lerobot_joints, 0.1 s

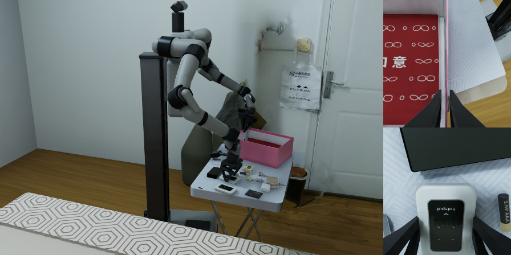R joints 4 57 -30 -99 -69 -37 -53, 303 -253 16, -11 5 -99, 47 88 -1, 54. L joints -4 48 -26 -92 -20 -25 -76, 374 165 101, -28 -50 -82, -87 49 0, 9. Torso joints 706. Base. Camera 302 -1827 837, -11 93 -34, 99 11 0
{"right_j1.pos": 4.0, "right_j2.pos": 57.1, "right_j3.pos": -29.6, "right_j4.pos": -99.4, "right_j5.pos": -69.0, "right_j6.pos": -36.8, "right_j7.pos": -52.9, "right_grip.pos": 60, "left_j1.pos": -4.5, "left_j2.pos": 48.1, "left_j3.pos": -25.9, "left_j4.pos": -91.9, "left_j5.pos": -19.9, "left_j6.pos": -25.1, "left_j7.pos": -75.7, "left_grip.pos": 10, "t1.pos": 705.5, "forward.pos": 0.0, "left.pos": 0.0, "turn_left.pos": 0.0}

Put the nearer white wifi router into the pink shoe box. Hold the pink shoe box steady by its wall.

{"right_j1.pos": 4.0, "right_j2.pos": 57.1, "right_j3.pos": -29.6, "right_j4.pos": -99.4, "right_j5.pos": -69.0, "right_j6.pos": -36.8, "right_j7.pos": -52.9, "right_grip.pos": 49, "left_j1.pos": -4.4, "left_j2.pos": 48.1, "left_j3.pos": -25.9, "left_j4.pos": -91.9, "left_j5.pos": -19.9, "left_j6.pos": -25.1, "left_j7.pos": -75.5, "left_grip.pos": 10, "t1.pos": 705.5, "forward.pos": -0.1, "left.pos": 0.0, "turn_left.pos": 0.0}
